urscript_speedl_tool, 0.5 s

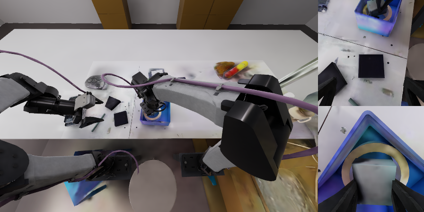R -34 474 213, -9 99 11, 79 1 61, 41. L -268 400 170, 67 72 19, 28 -1 -96, 89. Camera 550, 2 90 44, 100 -2 0

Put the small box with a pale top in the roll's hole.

speedl(in_tool([-0.005, 0.000, 0.039, 0.00, 0.00, 0.00]), a=5) # right
rq_move(154) # right
speedl(in_tool([0.000, 0.000, 0.000, 0.00, 0.00, 0.00]), a=5) # left
rq_move(1) # left
